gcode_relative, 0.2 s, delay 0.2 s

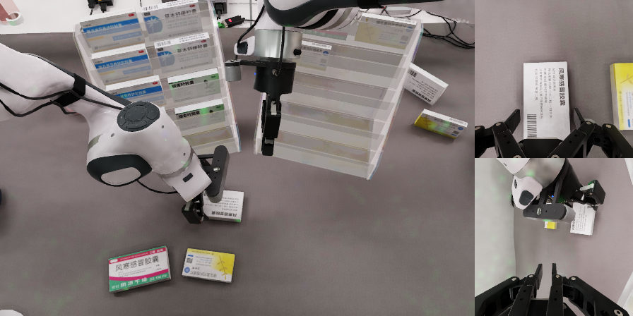R 349 -39 219, -65 9 -76, 76 -1 -65, 20. L 317 103 19, -4 -23 -97, -99 14 0, 89. Camera -23 2 799, 52 3 -86, 0 -100 -4

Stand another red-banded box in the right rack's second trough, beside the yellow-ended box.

T1 G91 G1 X0.0 Y0.0 Z0.0 A0.0 B0.0 C0.0 S20.3
T2 G91 G1 X-0.1 Y0.0 Z-0.3 A0.2 B0.0 C-0.1 S88.6
